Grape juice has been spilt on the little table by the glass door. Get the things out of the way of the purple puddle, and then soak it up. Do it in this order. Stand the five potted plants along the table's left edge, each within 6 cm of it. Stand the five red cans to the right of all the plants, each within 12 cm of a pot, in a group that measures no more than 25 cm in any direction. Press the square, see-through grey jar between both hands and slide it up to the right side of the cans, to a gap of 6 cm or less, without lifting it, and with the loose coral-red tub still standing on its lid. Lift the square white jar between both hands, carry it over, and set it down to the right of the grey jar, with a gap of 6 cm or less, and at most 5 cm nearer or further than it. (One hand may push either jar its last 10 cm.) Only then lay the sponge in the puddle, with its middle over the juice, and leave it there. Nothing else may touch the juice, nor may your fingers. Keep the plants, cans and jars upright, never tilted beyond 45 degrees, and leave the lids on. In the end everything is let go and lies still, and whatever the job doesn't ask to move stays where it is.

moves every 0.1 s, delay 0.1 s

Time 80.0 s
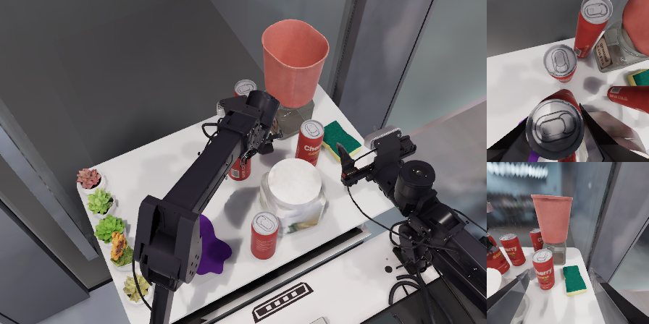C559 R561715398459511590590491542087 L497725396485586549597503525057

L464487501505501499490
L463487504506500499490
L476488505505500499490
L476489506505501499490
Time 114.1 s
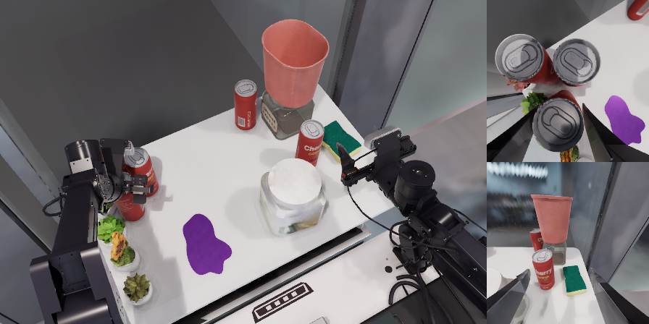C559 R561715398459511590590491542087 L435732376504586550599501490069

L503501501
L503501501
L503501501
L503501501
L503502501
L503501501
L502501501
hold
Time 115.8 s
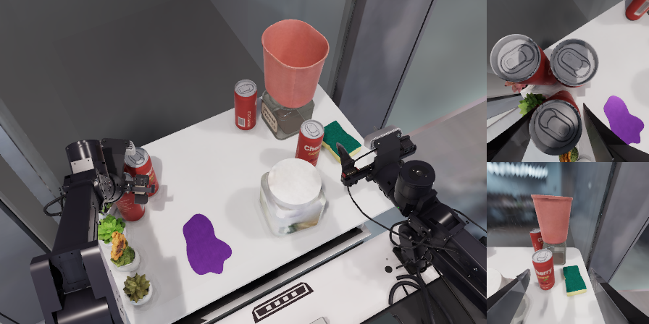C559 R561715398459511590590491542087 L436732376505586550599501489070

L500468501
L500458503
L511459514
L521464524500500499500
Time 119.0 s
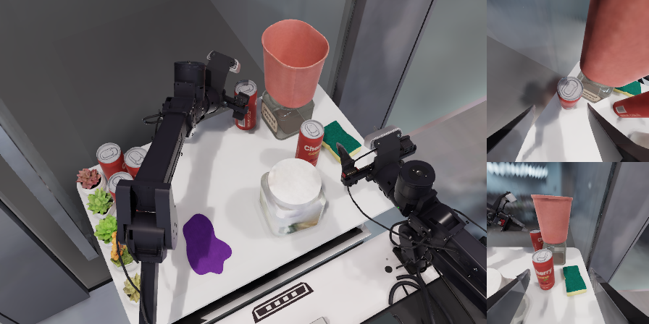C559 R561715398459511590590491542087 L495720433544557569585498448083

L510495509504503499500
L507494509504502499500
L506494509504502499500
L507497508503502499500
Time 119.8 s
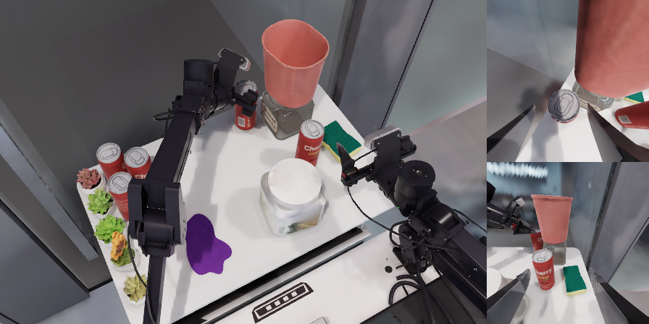C559 R561715398459511590590491542087 L501722439549553569582499442084

L504496505
L503495503
L501494502
L500493502
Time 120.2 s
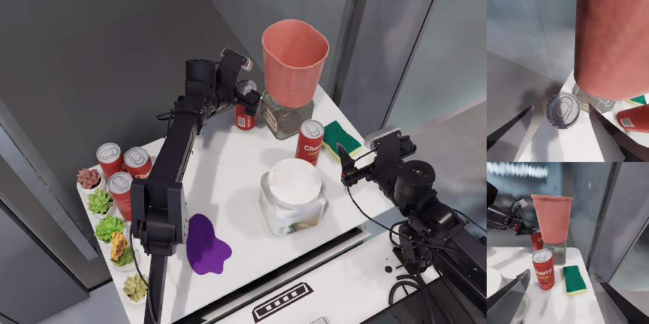C559 R561715398459511590590491542087 L502723440550551570581499442087

L500493502
L500493502
L500493502
L500493502
L500494502
L500495501
L500496501
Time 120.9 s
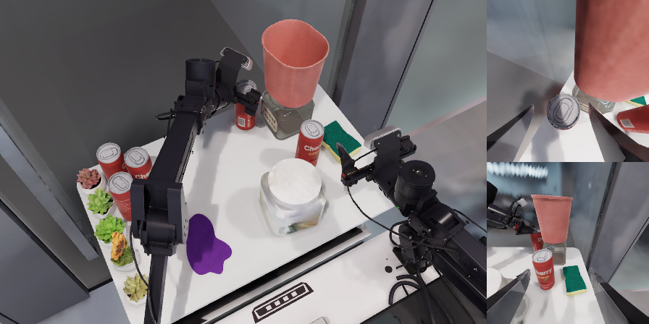C559 R561715398459511590590491542087 L502722440550551570581500442087

L500496501
L500497501
L500497501
L500497501
L500497501
L500497501
L500497501
L500497501
L500497501
L499497500
L500498500
L500498500
L500497500
L500498500
L500497500
L501505501
L503512502
L504517503
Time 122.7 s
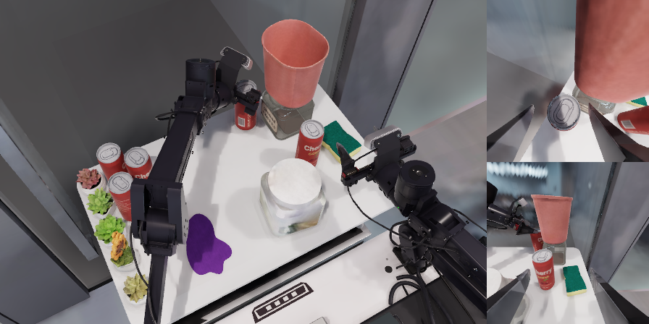C559 R561715398459511590590491542087 L503723440550550571581500442087

L504518502
L503515502
L501508502
L500506502
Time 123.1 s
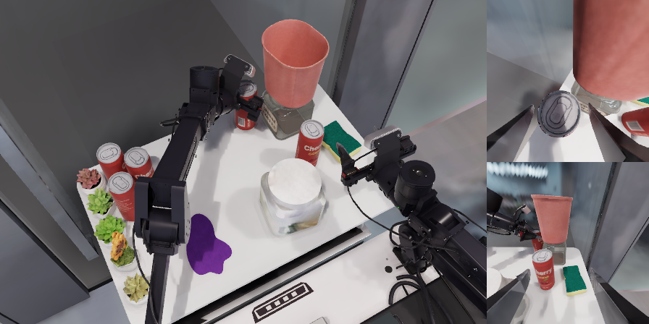C559 R561715398459511590590491542087 L504729441551550570581500441087

L500506502
L501508502
L500507501
L500506501
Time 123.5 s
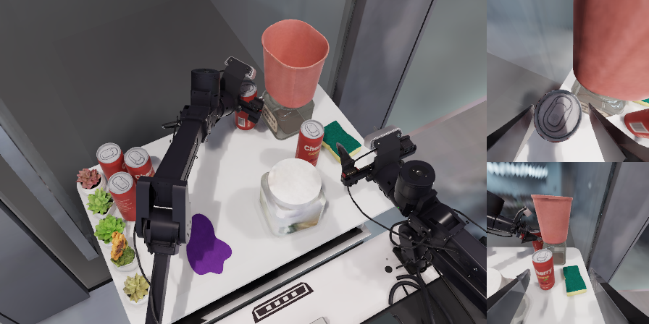C559 R561715398459511590590491542087 L505731441551550570581500441087

L500506502
L500504501500500500460
L499503501499500501460
L499499501500500500460
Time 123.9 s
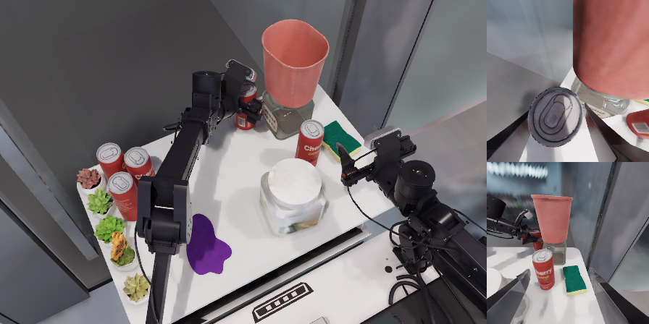C559 R561715398459511590590491542087 L505733441551550570581500441066

L499498500500499500460
L499498500500499500460
L499498500500499500460
L499498500
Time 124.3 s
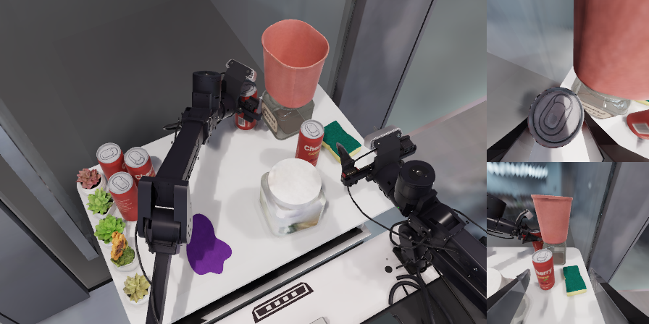C559 R561715398459511590590491542087 L505733441551550570581500441057

hold
L499498500
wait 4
L498482496503500500490
L496465492507500499490
L490458483508500498490
L485451479510501498490
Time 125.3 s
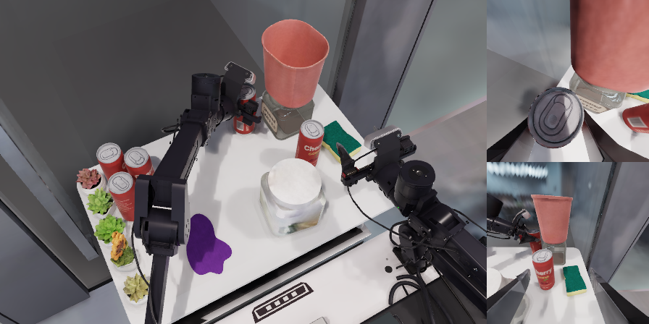C559 R561715398459511590590491542087 L504733437550553569581499442057

L481451478511501498490
L481456478511501497490
L482464476509501498490
L491473485507502498490
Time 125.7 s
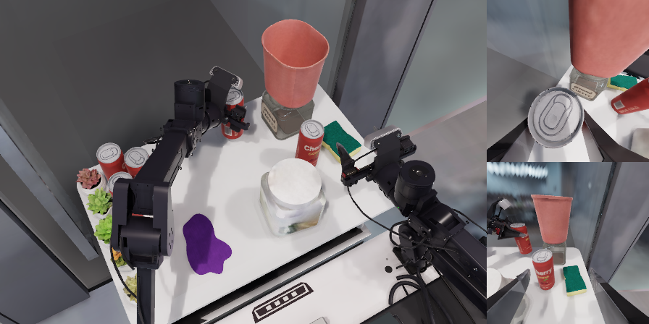C559 R561715398459511590590491542087 L496724426548550572583501444057

L490474485508502498490
L487474480508502498490
L482473474507502498490
L487472486508502498490
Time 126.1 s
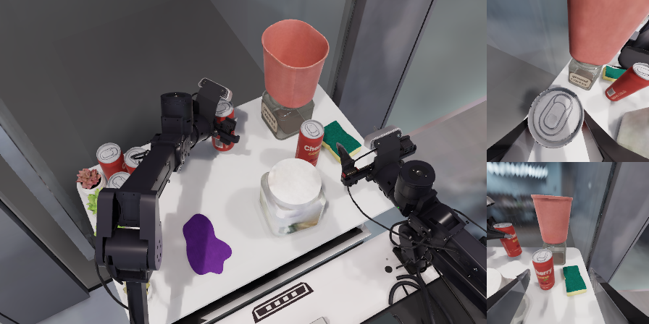C559 R561715398459511590590491542087 L490722416547551572584500445057

L488474486509502498490
L487477479508502499490
L482478473507502499490
L487477485508502499490
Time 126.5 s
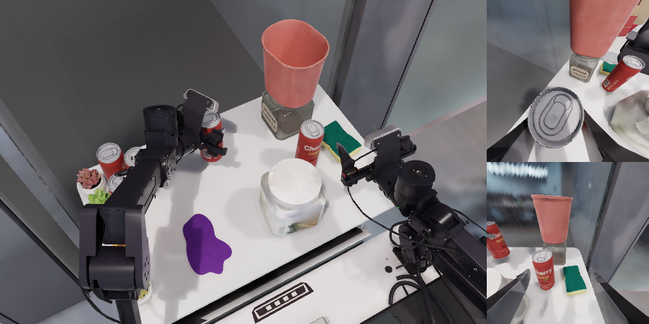C559 R561715398459511590590491542087 L483720407546551573584500446057

L488478485508502499490
L487481479507502499490
L482482473506502498490
L487481485507502499490
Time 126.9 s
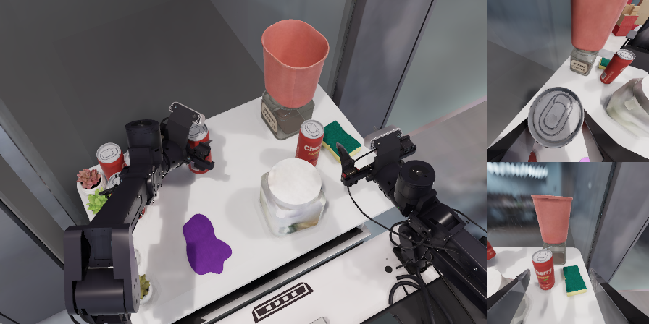C559 R561715398459511590590491542087 L476718397545550574585501447057

L488482485507502499490
L487484479507502499490
L483486472506502499490
L487486483507502500490
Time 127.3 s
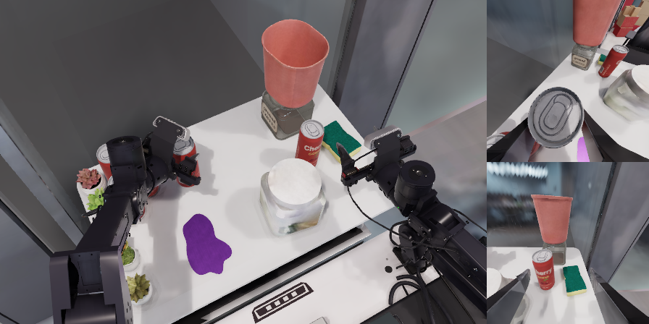C559 R561715398459511590590491542087 L469717388544550575586500449057

L488487484506502500490
L488489478506502499490
L483491472505502499490
L488491482505502499490
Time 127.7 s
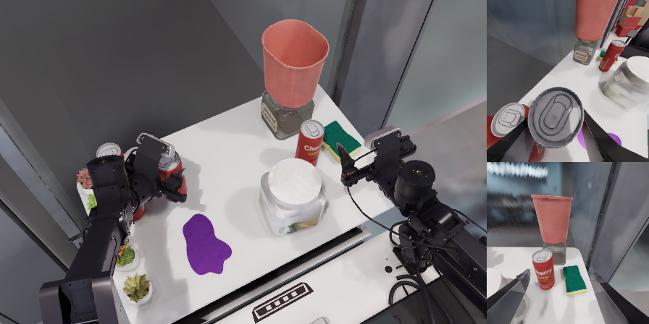C559 R561715398459511590590491542087 L462717378542549577587501452057

L490493482505502499490
L489495478506502499490
L484497473505501500490
L488495483505502500490
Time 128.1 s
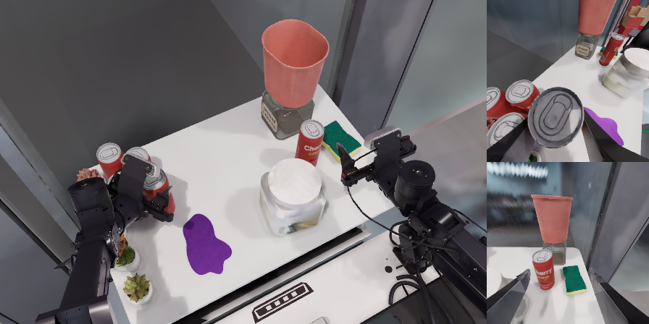C559 R561715398459511590590491542087 L455719369539549578589501454057

L492500484505503500490
L494505482506503499490
L492507481505502499490
L496498491506502500490
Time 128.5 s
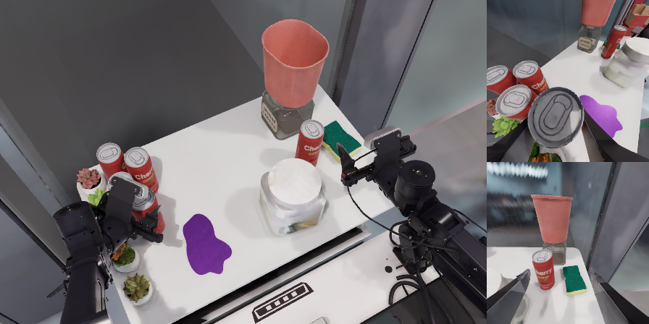C559 R561715398459511590590491542087 L450724360537550578590500457057

L501497498507504500490
L504500501507504500490
L503501501506504500490
L503501501504503500490
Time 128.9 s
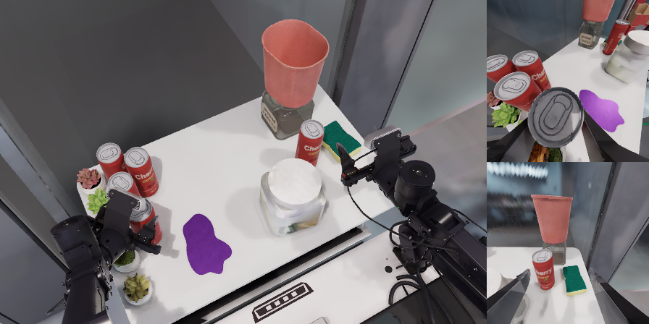C559 R561715398459511590590491542087 L449728357536549579591501458057

L503499503504503499490
L503500503503503499490
L503498503503503499490
L503497503503502499490
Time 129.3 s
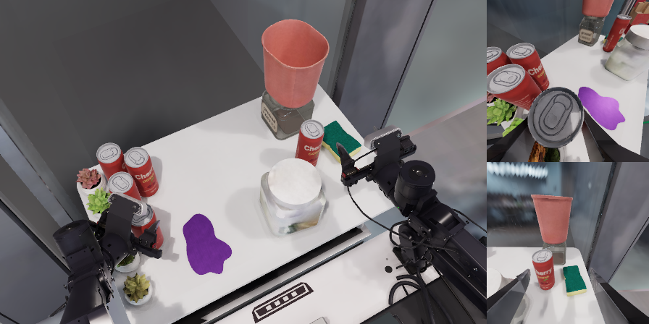C559 R561715398459511590590491542087 L449731356536550579591500458057

L502498502502502499490
L502499502
L502497502
L502496502502502499490
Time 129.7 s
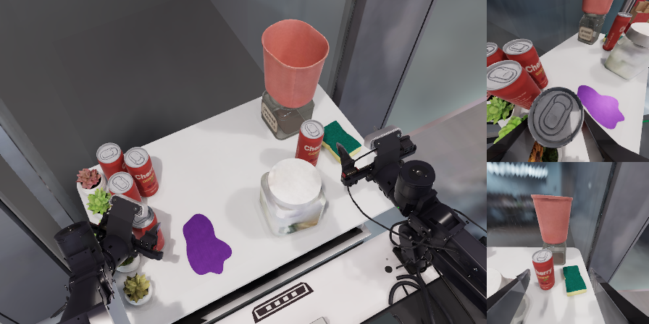C559 R561715398459511590590491542087 L450732355536551578591499458057

L501494504503502500515
L501493504503502500515
L501492504503502500512
L502495502502502499500
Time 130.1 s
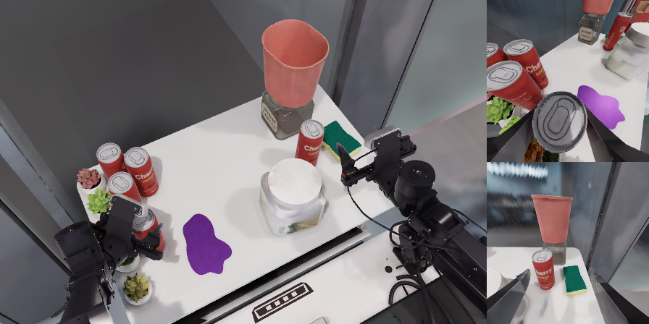C559 R561715398459511590590491542087 L449732355536551578591500458069

L502498501
L502499501
L502499501
L502499501
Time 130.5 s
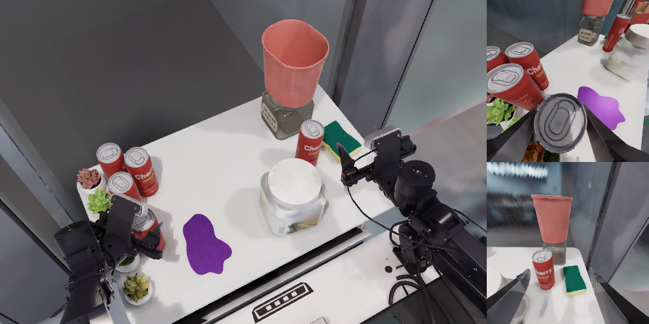C559 R561715398459511590590491542087 L449731356536550579591501458070

L502499501
hold
hold
hold
hold
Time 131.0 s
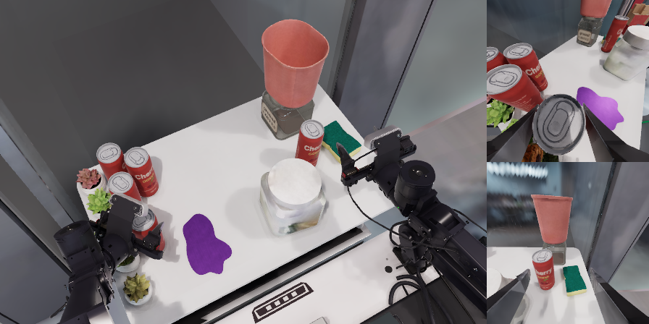C559 R561715398459511590590491542087 L450731356538549578590500457070

hold
hold
R495495505498493497500 L499491499501500502500
R489489510495487494500 L498481499501500503500
R483481512496481493500 L498475500502499510500
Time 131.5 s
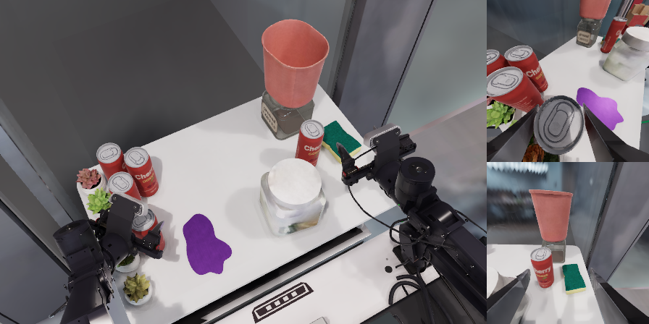C559 R561716400457516589589490545087 L450728356538548579590501456070

R481478511497479493500 L498476500503498516500
R482481511497479492500 L497482500503498520500
R483483510496479491500 L496486502503497521500
R485487509495479491500 L495490503504497521500
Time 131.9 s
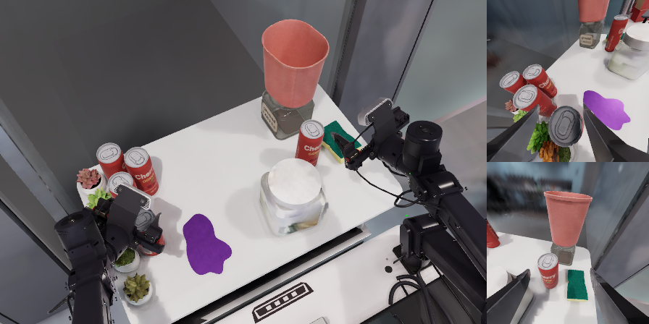C559 R556709404440527575575487565087 L450719356528550582588521457070

R486490507495479491500 L495491504504497521500
R487491506495479491500 L494491504505497522494
R488493505494480491500 L495491504505497522494
R489494504494480491500 L494491502506496523494
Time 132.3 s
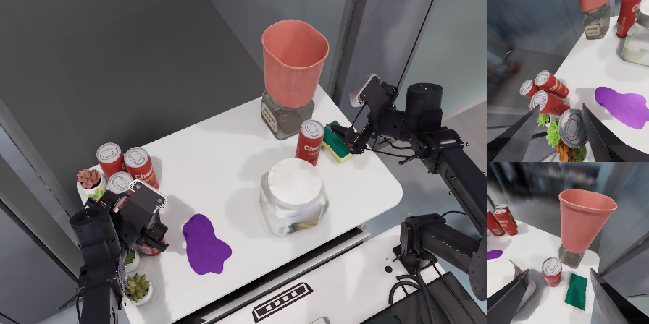C559 R550706408427540556555486582087 L451716358515550585579546460067

R491497502493480491500 L493491501506496522500
R493500500493479491500 L490491497506496522495
R494502498493479491500 L488490493506497522500
R498507494494480492500 L484491481505497521492
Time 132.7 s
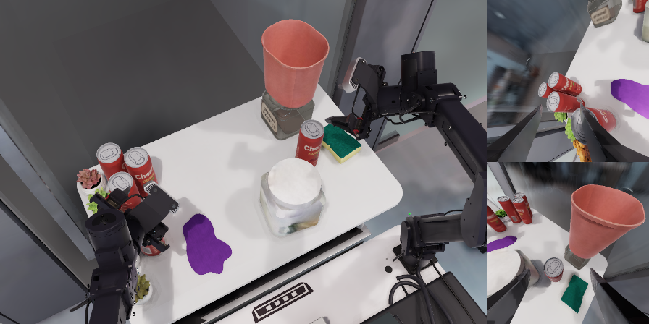C559 R547705411422553534533488594087 L450713358500545589564568465060

R500510491494481493500 L481492471505497518493
R501508491495486495500 L484496475503497513500
R499512490495485495500 L488500480500498509500
R499517490494483494500 L490501482500499507500
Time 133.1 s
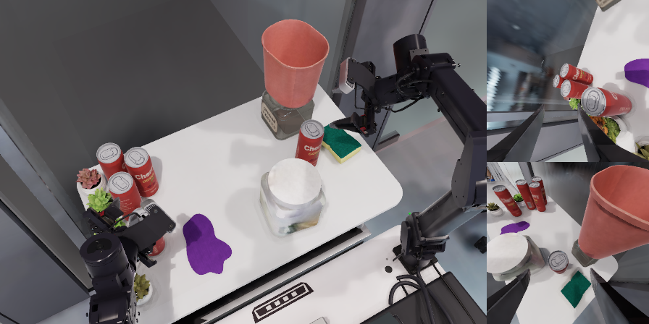C559 R548709410423562515512492599087 L445710350491538592550582472053

R493522492494484494500 L492502485500499506495
R488519493495488495500 L495503491499499504495
R486514496497491497500 L496503494
R490510497497494498500 L497503495
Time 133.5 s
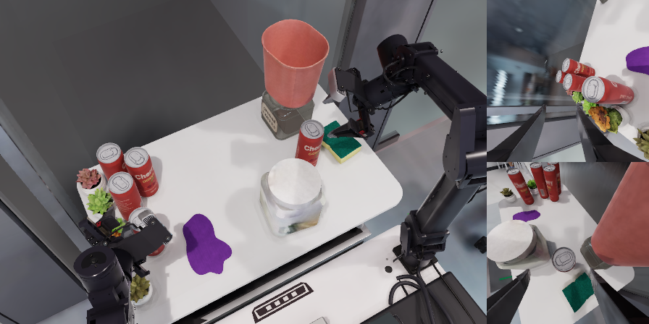C559 R545717408427568497495498600087 L443709345488536593544585473049

R491507498498496499500 L498503497
R491504499 L498504498
R491503500 L498503499
R492502500 L499503499
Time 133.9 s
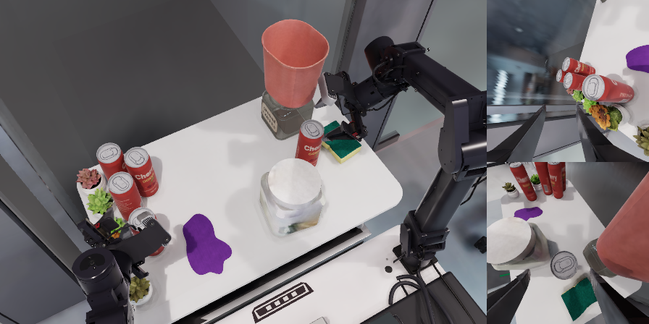C559 R542720408428569493490499599087 L442709345488536593544586473049

R494502499 L499503499
R495503498 L498503498
R494504498 L498503498
R494503497 L498503499
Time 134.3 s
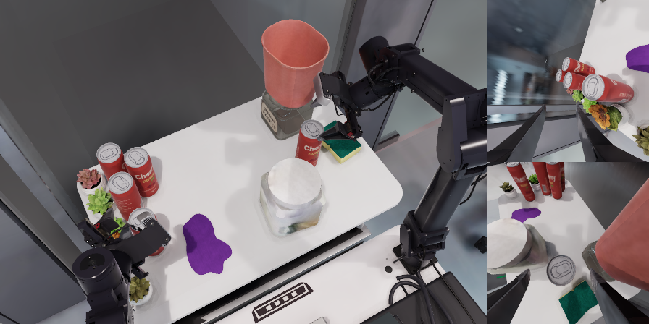C559 R540721409428569494490499599087 L442709345488536593544586473049

R496501497 L499503499
R499500497 L499503499
R499500497 L498503499
R499500497 L498503499
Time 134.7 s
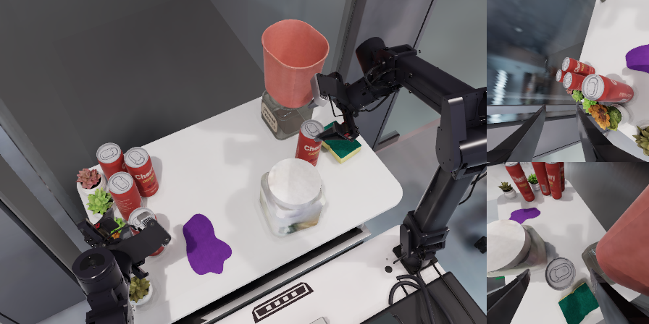C559 R538722409428569494490499599087 L442709345488536592544585472049

R500499497 L498502499
R500499497 L498502499
R500499496 L498503499
R500499496 L499502499
R500499497 L499502499
R500499496 L498502499
R500499496 L498503499
R500499496 L498502499
R500499497 L498502499
R500499497 L498502499
R500499497 L498502499
R499499497 L499502499
R499499497 L499502499
R500499497 L498502499
R500499497 L498502499
R500499497 L498502499
R500499497 L498502499
R499499497 L498502499
R499499498 L498502499
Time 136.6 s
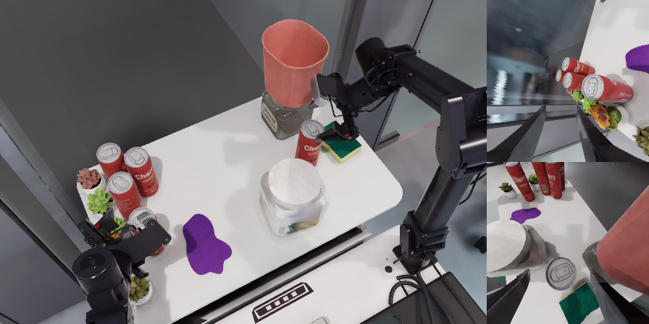C559 R538722409428570493490500600087 L442709345488536592544585472049

L498502499
R499499498 L498502499
L499502499
hold
